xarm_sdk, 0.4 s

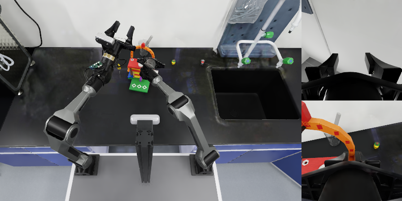R 580 -48 178, 82 -17 -54, -23 -97 -5, 13. L 450 81 522, 81 -41 42, 45 89 0, 57. Camera -199 -12 1038, 50 -2 -87, -1 -100 2
right.set_servo_cartesian([580.4, -47.8, 177.5, -174.3, -56.8, -18.2])
right.set_gripper_position(125)
left.set_servo_cartesian([450.0, 81.2, 522.2, -0.1, 65.2, -27.0])
left.set_gripper_position(566)

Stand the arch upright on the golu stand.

right.set_servo_cartesian([587.2, -49.3, 182.9, -179.4, -60.4, -12.4])
right.set_gripper_position(0)
left.set_servo_cartesian([450.0, 81.1, 522.3, -0.1, 65.1, -27.0])
left.set_gripper_position(570)
